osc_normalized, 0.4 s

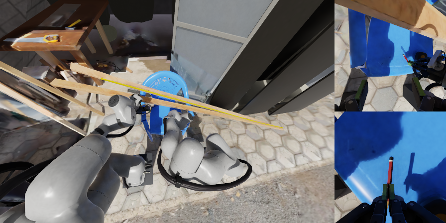R 364 -30 18, 19 45 -87, 72 -67 -18, 7. L 383 193 300, 29 -31 -91, 8 -93 35, 75. Camera -14 77 1009, 47 -9 -88, -10 -99 5

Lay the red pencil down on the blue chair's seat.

[-0.103, 0.058, 0.060, 0.262, 0.195, -0.293, 1.00, -0.020, -0.204, -0.203, -0.142, 0.076, 0.017, -0.49]
